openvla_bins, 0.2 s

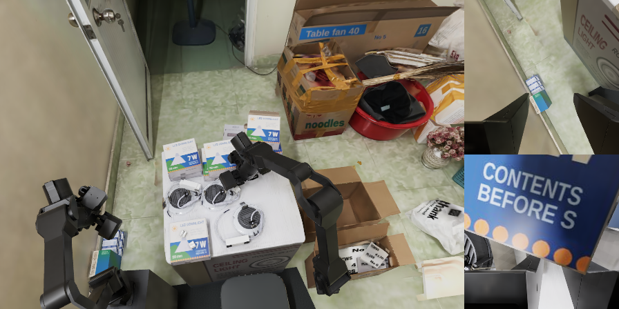R 31 96 1024, -24 41 88, 86 -33 38, 13. L -418 187 857, -5 14 99, 89 46 -2, 48. Camera 929, -1 -55 -83

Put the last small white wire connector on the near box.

129 122 116 128 128 128 0 128 128 128 128 128 128 148
